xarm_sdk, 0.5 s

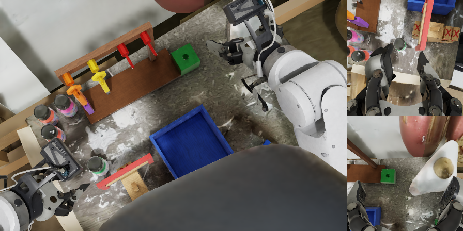R 461 -236 223, 82 14 -55, 15 -99 -2, 121. L 305 158 185, 21 -61 -77, -95 -31 -1, 36. Camera 181 7 1022, 19 -8 -98, -38 -92 0
right.set_servo_cartesian([460.8, -236.4, 222.8, -177.4, -56.5, 6.4])
right.set_gripper_position(850)
left.set_servo_cartesian([305.1, 158.5, 184.9, -179.2, -39.8, -72.5])
left.set_gripper_position(254)

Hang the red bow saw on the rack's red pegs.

left.set_servo_cartesian([289.6, 149.0, 180.3, -180.3, -38.4, -78.3])
left.set_gripper_position(251)
